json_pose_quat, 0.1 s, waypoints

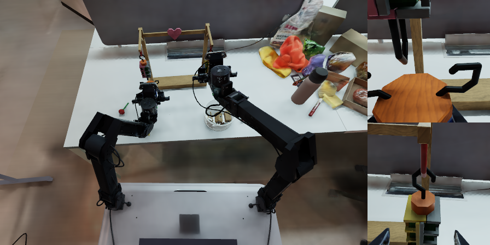R 494 -87 282, 96 10 -25, 10 -100 0, 56. L 495 186 135, 99 10 -12, 10 -99 1, 52. Camera -95 13 865, 48 2 -87, 1 -100 -1
{"right": {"position": [0.494, -0.087, 0.282], "rotation": [0.032, -0.791, -0.038, -0.610], "gripper": 0.056}, "left": {"position": [0.495, 0.186, 0.135], "rotation": [0.029, -0.748, -0.042, -0.661], "gripper": 0.052}}

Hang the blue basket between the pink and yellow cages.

{"right": {"position": [0.495, -0.088, 0.282], "rotation": [0.036, -0.790, -0.039, -0.611], "gripper": 0.057}, "left": {"position": [0.498, 0.187, 0.129], "rotation": [0.033, -0.755, -0.037, -0.654], "gripper": 0.011}}
